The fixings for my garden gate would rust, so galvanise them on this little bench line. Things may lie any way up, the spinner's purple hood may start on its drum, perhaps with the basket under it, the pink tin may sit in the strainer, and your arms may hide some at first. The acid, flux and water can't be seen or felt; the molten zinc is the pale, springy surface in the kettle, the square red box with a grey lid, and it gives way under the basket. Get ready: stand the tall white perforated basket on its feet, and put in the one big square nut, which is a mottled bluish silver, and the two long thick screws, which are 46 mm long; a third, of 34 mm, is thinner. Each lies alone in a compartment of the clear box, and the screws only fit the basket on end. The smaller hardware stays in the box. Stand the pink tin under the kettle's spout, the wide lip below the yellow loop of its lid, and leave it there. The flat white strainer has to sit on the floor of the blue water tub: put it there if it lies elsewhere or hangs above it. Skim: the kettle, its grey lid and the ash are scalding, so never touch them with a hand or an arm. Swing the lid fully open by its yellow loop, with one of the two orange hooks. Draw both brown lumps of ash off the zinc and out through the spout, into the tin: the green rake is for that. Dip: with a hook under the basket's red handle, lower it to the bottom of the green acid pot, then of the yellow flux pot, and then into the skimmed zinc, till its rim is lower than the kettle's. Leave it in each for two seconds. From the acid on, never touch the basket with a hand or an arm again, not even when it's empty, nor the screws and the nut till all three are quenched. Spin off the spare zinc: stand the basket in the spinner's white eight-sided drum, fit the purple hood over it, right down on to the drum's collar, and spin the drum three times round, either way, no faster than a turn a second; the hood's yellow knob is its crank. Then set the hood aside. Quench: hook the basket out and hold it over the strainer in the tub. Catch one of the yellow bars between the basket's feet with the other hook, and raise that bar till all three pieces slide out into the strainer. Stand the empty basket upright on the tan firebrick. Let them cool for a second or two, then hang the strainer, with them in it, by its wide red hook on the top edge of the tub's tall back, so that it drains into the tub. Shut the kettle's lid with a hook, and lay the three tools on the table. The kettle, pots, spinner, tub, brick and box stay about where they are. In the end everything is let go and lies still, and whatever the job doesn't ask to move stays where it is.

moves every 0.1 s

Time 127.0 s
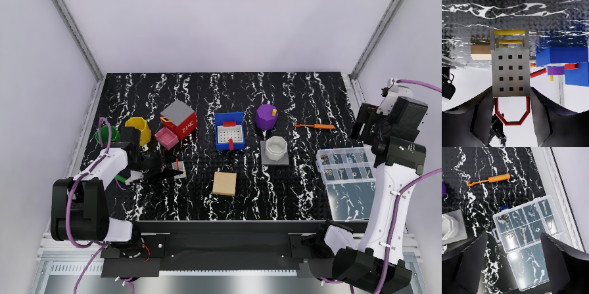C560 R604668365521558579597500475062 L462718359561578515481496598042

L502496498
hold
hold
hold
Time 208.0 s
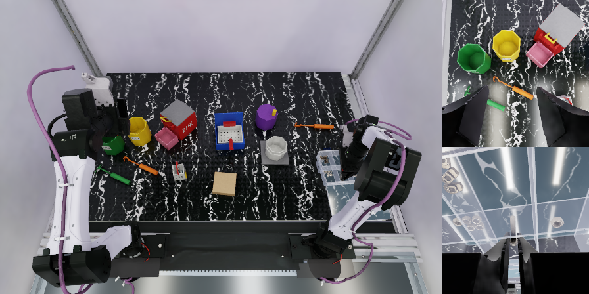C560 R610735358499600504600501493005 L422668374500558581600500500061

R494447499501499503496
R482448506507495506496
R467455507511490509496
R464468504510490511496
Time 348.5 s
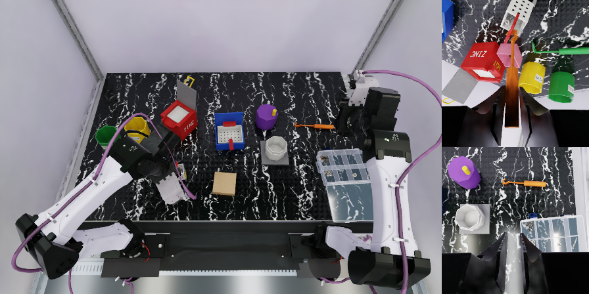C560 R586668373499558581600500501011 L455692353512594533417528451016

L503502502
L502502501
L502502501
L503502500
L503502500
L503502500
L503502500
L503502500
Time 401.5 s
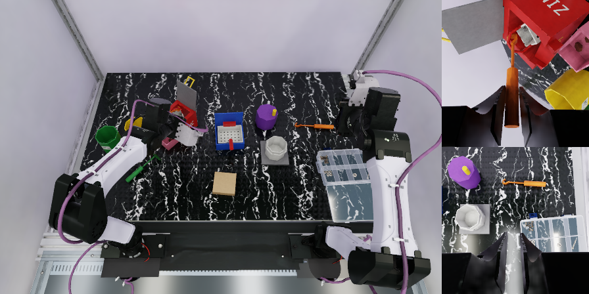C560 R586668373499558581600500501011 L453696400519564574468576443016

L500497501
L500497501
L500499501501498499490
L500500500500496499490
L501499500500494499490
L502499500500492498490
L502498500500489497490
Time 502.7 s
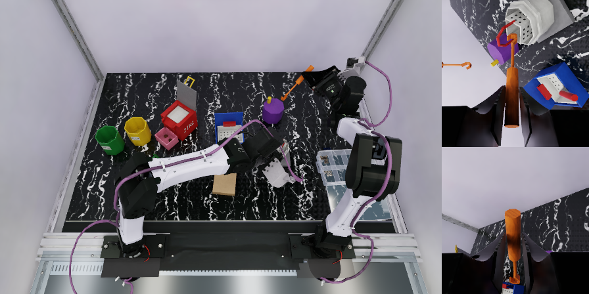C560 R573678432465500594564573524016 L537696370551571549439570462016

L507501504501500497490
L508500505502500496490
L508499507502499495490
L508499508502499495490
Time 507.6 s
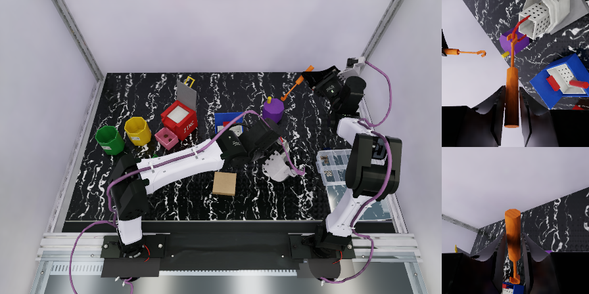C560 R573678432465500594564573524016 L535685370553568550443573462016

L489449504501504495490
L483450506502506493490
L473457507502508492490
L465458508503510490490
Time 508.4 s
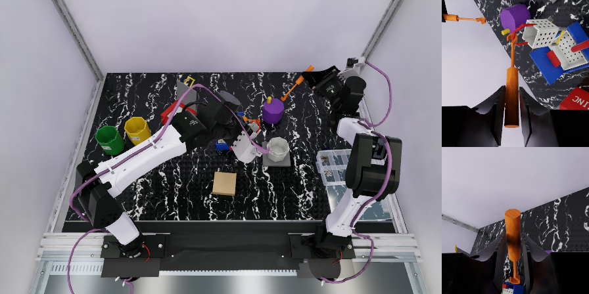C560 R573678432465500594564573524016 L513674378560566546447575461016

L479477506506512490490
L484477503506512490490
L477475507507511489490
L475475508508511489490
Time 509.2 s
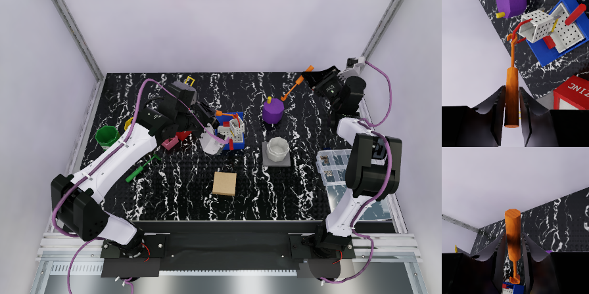C560 R573678432465500594564573524016 L493675385567561541452579462016

L486488505507507492490
L492487504507507493490
L495488502507506494490
L497487503507506494490
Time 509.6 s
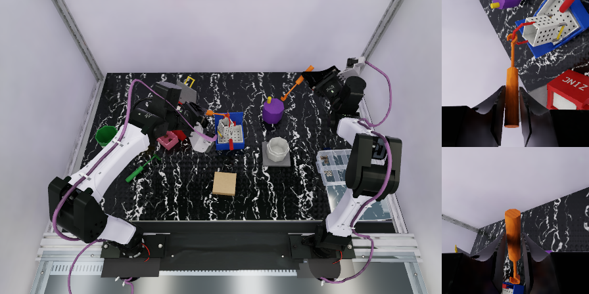C560 R573678432465500594564573524016 L486678387568560541453579461016

L501484501508506494490
L503484499508506495490
L504484499508506495490
L503485499508506495490
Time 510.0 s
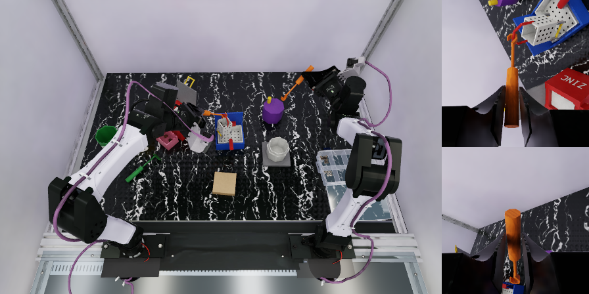C560 R573678432465500594564573524016 L485680388569560542454580461016

L502487500508505495490
L504485500508505496490
L506484499508506496490
L508483499508506495490
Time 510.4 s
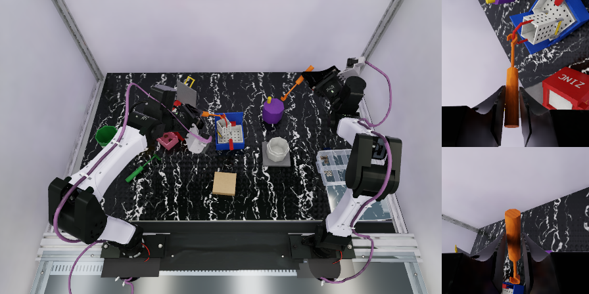C560 R573678432465500594564573524016 L483681388568560542454580462016

L508483499507505495490
L508483499506505496490
L508481499506505496490
L508481499507505496490
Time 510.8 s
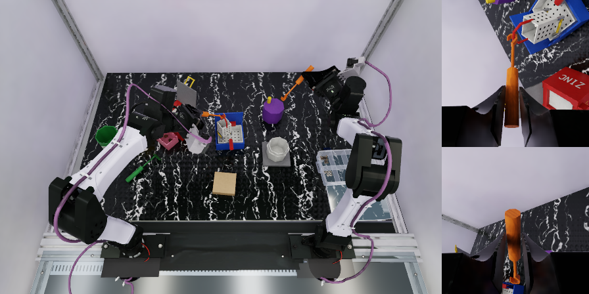C560 R573678432465500594564573524016 L483682389568559542454580462016

L508480499507505496490
L508480499507505496490
L507481499506505496490
L506483498505504496490
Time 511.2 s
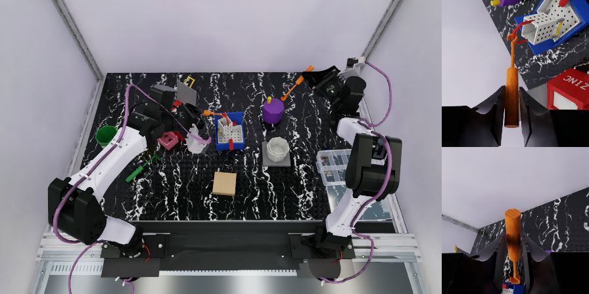C560 R573678432465500594564573524016 L485680388571557542455582465016

L504487499504503497490
L502492501502501498490
L501496502
L499499502
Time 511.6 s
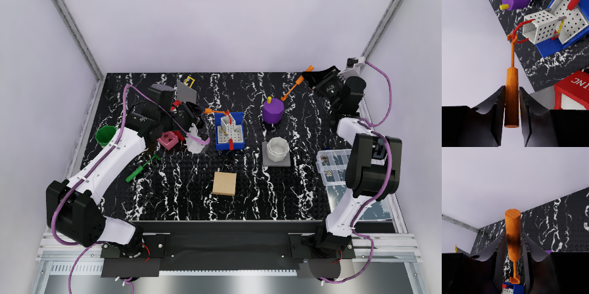C560 R573678432465500594564573524016 L486677388573554542456584469016

L499500502
L499500502
hold
hold
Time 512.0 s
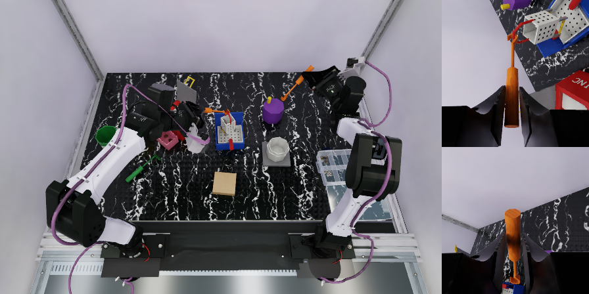C560 R573678432465500594564573524016 L486677388573554542456584469016

L499502501
L499503501
L499504501
L499503501
L499503501
L499503501
L499503501
L499504501
L499504500
L499503500
L499503500
L499502500
R490503489502501500490 L499502500
R481506478504503500490 L499502500
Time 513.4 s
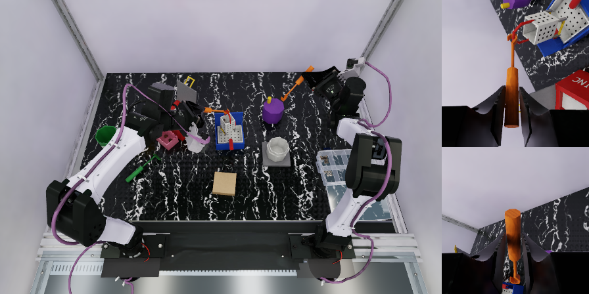C560 R573680431466500594564573523016 L486677388573554542456584469016

R479507474505504500490
R472498470507503500490
R472485471511503500490
R479480476511504500490
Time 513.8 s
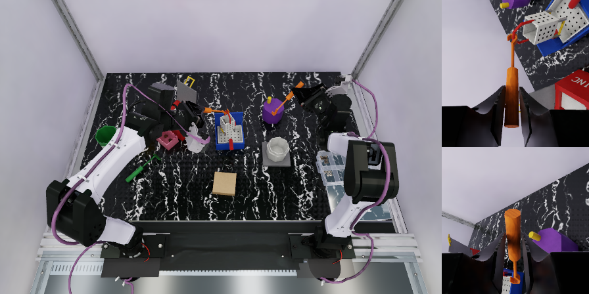C560 R564689422468502595565573520016 L485677388573554542456584468016

R477487478509503500490
R474493481508503501490
R475497482506503501490
R471504486504502501490
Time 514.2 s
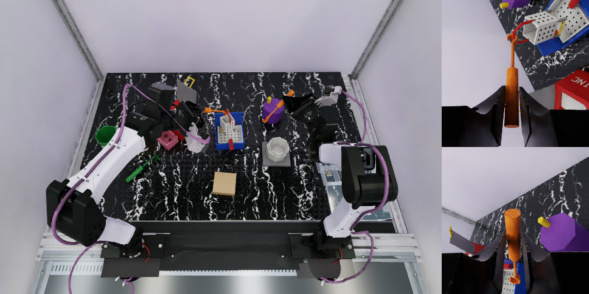C560 R556692416469500595565573521016 L485677388573554542456584468016

R471504491504502501490
R472505495504503501490
R468511501503502501490
R469515506501501501490
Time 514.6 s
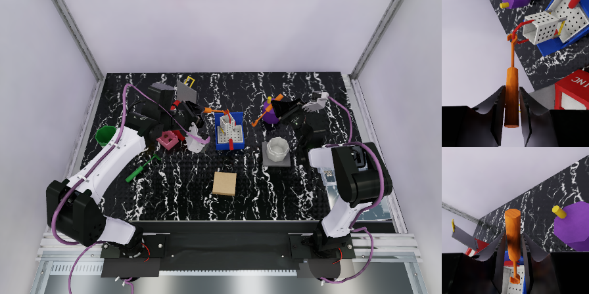C560 R547694414469498595565572523016 L485677388573554542456584468016

R471513509
R481503509
R484493510504500501490
R486489511505500501490
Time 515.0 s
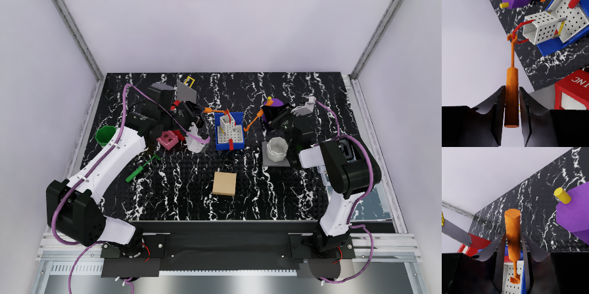C560 R540702415468502595565573521016 L485677388573554542456584468016

R485491510504499501490
R483495508503498501490
R485497507
R487495507502498501490
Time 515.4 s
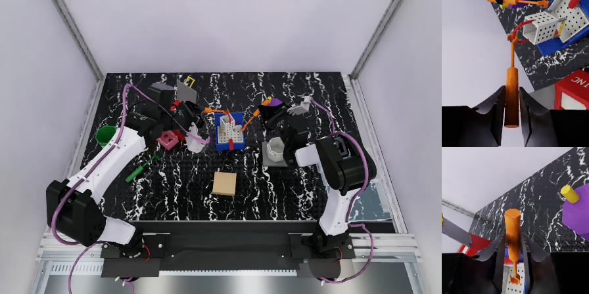C560 R537704416467502594565573521016 L485677388573554542456584468016

R487493507
R487492507
R490493506
R494494505501499500490
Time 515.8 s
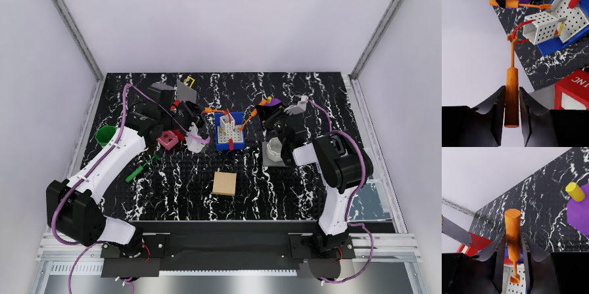C560 R534705416466502594565573522016 L485677388573554542456584468016

R497493504
R497491504
R497491504
R497491504
R497491504
R497492503
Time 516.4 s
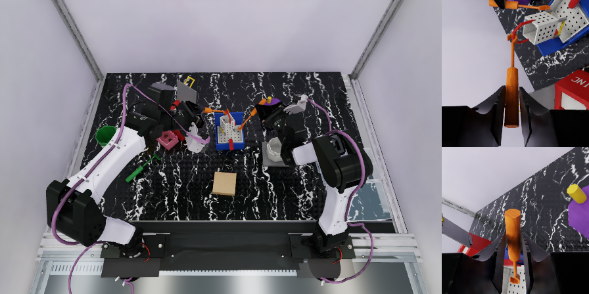C560 R534704417466501594565573523016 L485677388573554542456584468016

R498495502
R498498500
R499498499
R499498499
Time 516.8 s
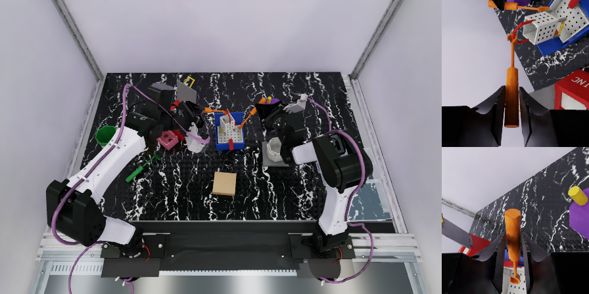C560 R534704418466502594565573522016 L485677388573554542456584468016

R499497499
R499496500
R500496500
R499496500
R499496500
R500496500
R500496499
R500497499
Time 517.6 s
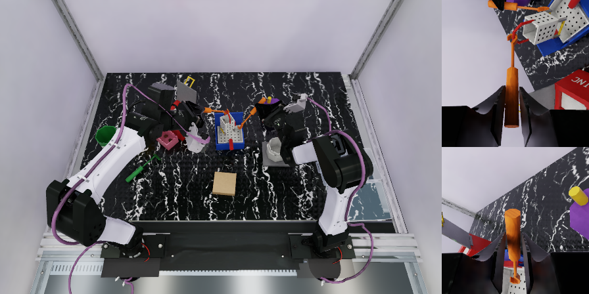C560 R534703418466501594565573522016 L485677388573554542456584468016

R500498500
hold
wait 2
R499503494500504500490
R499504489499507500490
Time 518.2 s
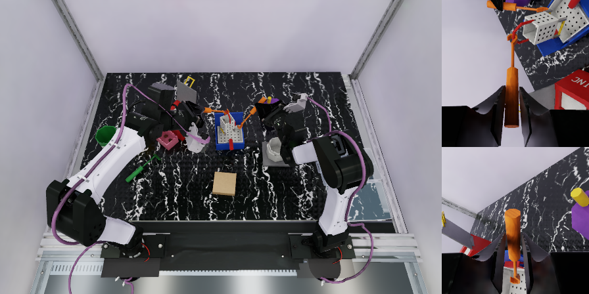C560 R533703417467501594565573522016 L485677388573554542456584468016

R493503485499506500490
R492502483499504500490
R497502488500504500490
R498505492499503500490
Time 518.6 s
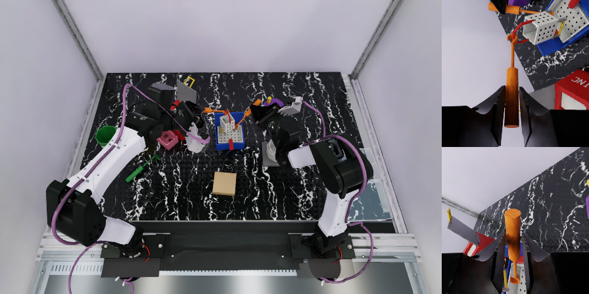C560 R529701414468500595565573522016 L485677388573554542456584468016

R498508493499502500490
R496508493499500500490
R494509493
R496509494
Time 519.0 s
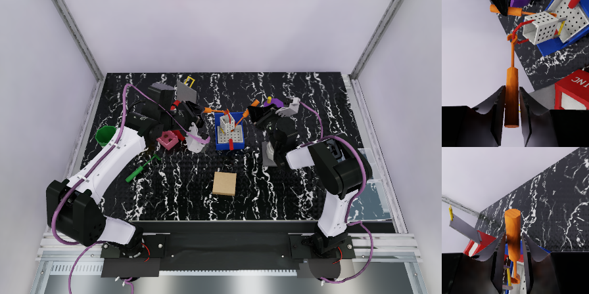C560 R526701413468500595565573522016 L485677388573554542456584468016

R496508495499499500490
R496509496
R496509497499499499490
R496508498
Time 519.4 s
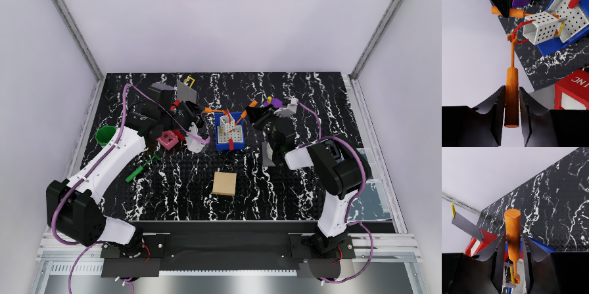C560 R525701412467500594565573523016 L485677388573554542456584468016

R497506499
R499506500
R500506501
R500507501
R501507501
R501507501
R501506501
R500506501
R501506501
R501506501
R500506501
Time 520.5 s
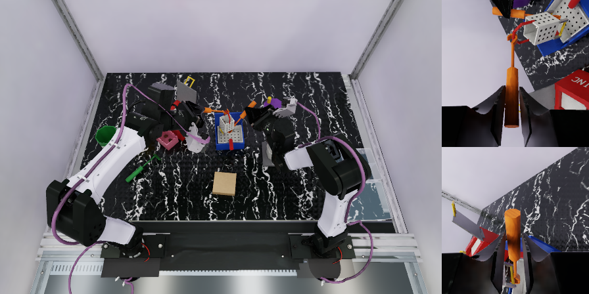C560 R524701412466500594565573523016 L485677388573554542456584468016

R500505501
R501503500
hold
hold
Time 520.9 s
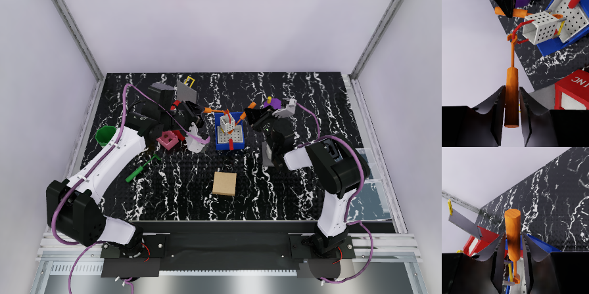C560 R524703412466501594565573523016 L485677388573554542456584468016

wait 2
R504494501502500501490
R508488502503501502490
R510486503503502502490
R510486502503502502490
R510484502504502502490
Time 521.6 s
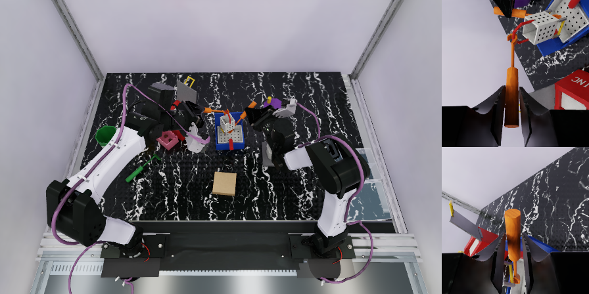C560 R524702412466500594565573523016 L485677388573554542456584468016

R510481501504502502490
R509479501504501502490
R508477500505501502490
R507479504502499501490 L500501500
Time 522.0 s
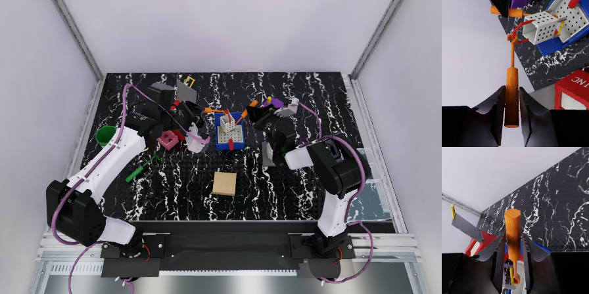C560 R525701412467499594565573523016 L485677388573554542456584468016

R504483508498497499490 L500503500
R508486510498497499490 L501504500
R511488509498497499490 L501505501501500500490
R514492505 L501504501
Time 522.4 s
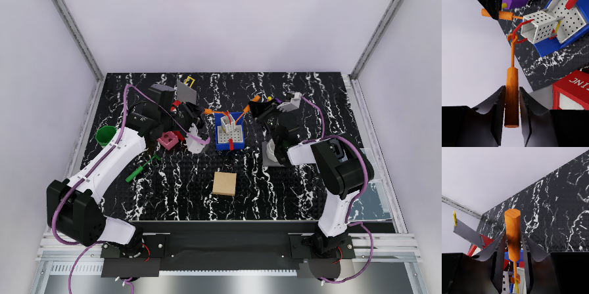C560 R527698416467499594565573523016 L485678388573555542456584468016

R515493505 L501503501
R515488505 L501503502
R515485506 L501502502
R515482505 L501502502
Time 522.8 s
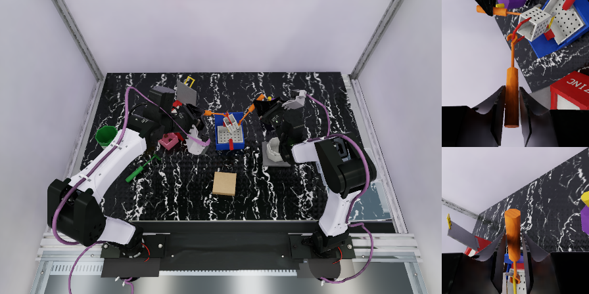C560 R532699418467501594565573522016 L485680388573555542455583468016

R514481505 L501503502
R510482503 L501502501
R509484502 L501504501
R509485502 L501505501
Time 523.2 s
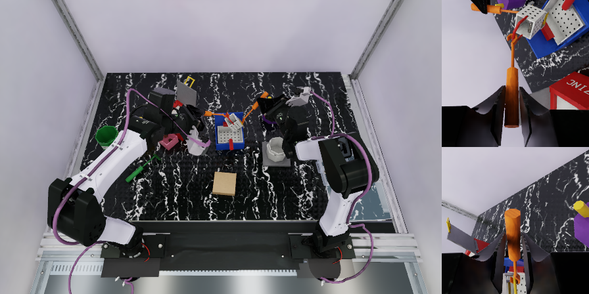C560 R535698419466502594565573522016 L485682388573554542456584468016

R510485502 L501507500
R509484503 L500506500
R509483503 L500506500
R508483502 L500506501
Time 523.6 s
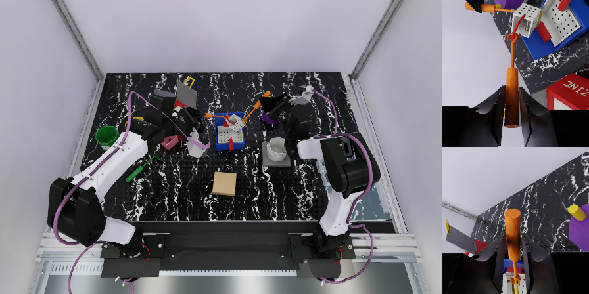C560 R537697420466502594565573522016 L485684388573554542456584468016

R507484502 L500505501
R506485501 L500503500
R503486500
R502486499
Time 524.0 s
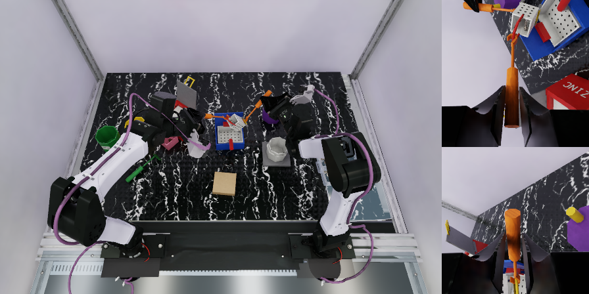C560 R538697421466502594565573522016 L485685388573554542456584469016

R502486499
R503486499
R503486499
R503486499
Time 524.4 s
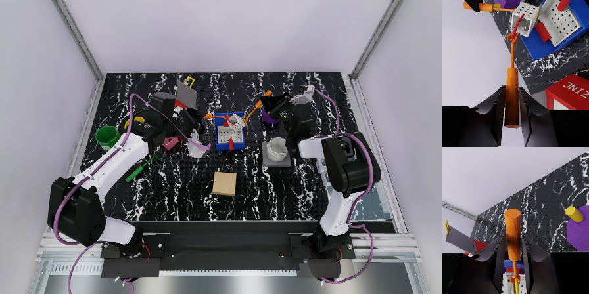C560 R538697421466503594565573522016 L486685388573554542456584469016

R502486499
R501487500
R499490500
R498495500
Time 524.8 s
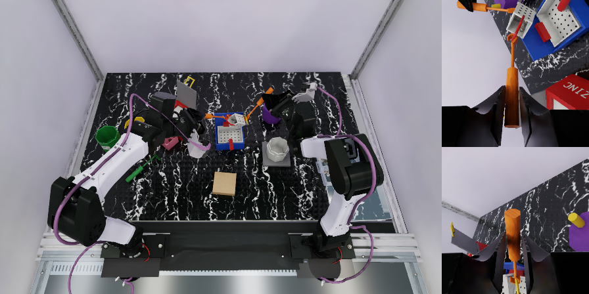C560 R539694421466500594565573523016 L486685388573554542456584469016

hold
R498501499
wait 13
R503501501 L500503500
R504501501 L500505501
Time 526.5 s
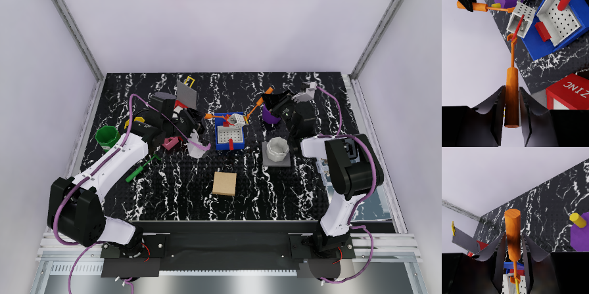C560 R539694421465501594564573524016 L485685388573554543456584469016

R506501503 L501512501
R507502505 L502517502
R508502505 L502519503
R507502505499500500490 L502518504
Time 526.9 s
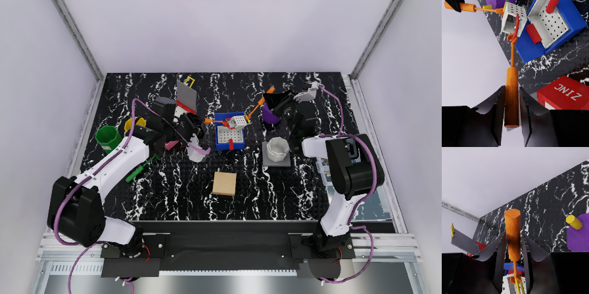C560 R541694421466500594564573523016 L485691387572555542455583467016

R506503505 L503516506
R505503505 L503516506
R504504504 L503517506
R504505503 L503519506
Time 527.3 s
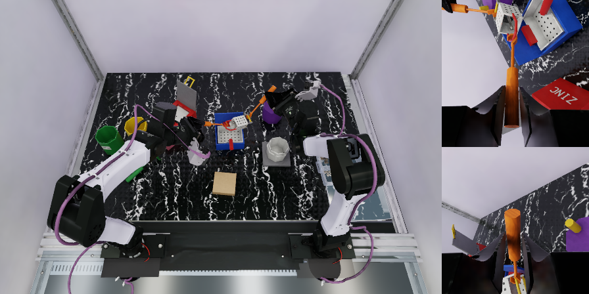C560 R542693422465499594564573524016 L485695387572554543456584468016

R503506503 L504521506
R502505503 L504522506
R500504502 L504521506
R497503501 L503521506
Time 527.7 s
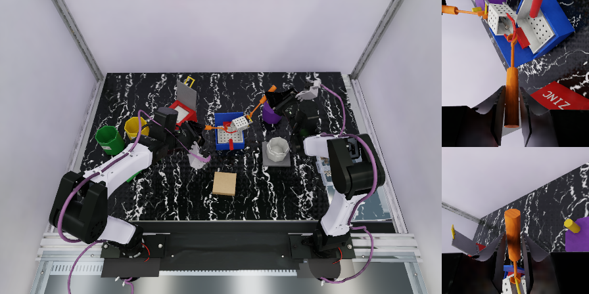C560 R542693422465500594564573524016 L485700387572554542456584468016

R495500499499500500490 L503519506
R494496498 L503518506
R495495498 L503516506
R495493498 L503514505
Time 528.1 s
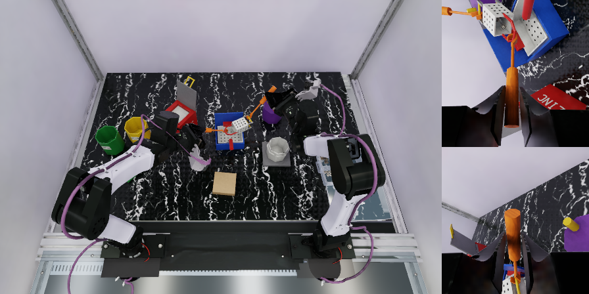C560 R542693422465501594565573523016 L485705387572554543456584468016

R494492497 L503513505
R492492497 L503513505
R492492497 L503512505
R491492497 L503511504
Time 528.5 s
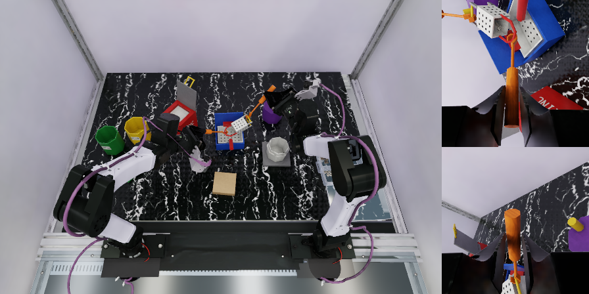C560 R541692421465501594564573523016 L485707387572554543456584468016

R491492496 L503510504
R491491496 L503508504
R490492496 L503509505
R490493496 L503509505
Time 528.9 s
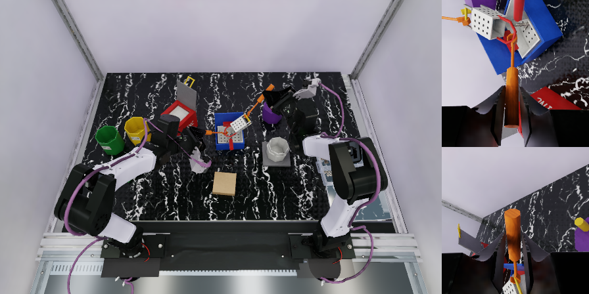C560 R539689421465500594564573524016 L485709387572554543456584468016

R490494496 L503508504
R490495495 L503507504
R491496496 L503506504
R492496496 L503505504
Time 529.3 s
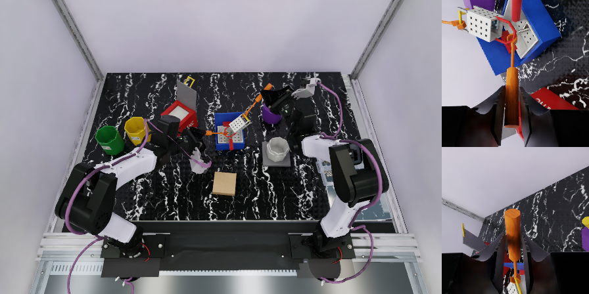C560 R537687419465500594564573524016 L485709387572554543456584468016

R492497497 L503505504
R494500498 L503505503
R496501499 L502504503
R498502500 L502502501
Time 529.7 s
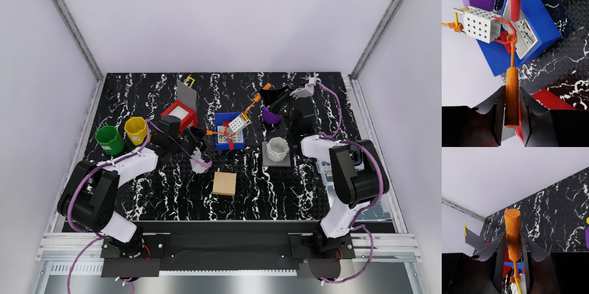C560 R536686419465500594564573525016 L485711388572554543456584469016

R498502500
R498502500
R498502500
R498502500
R498501500
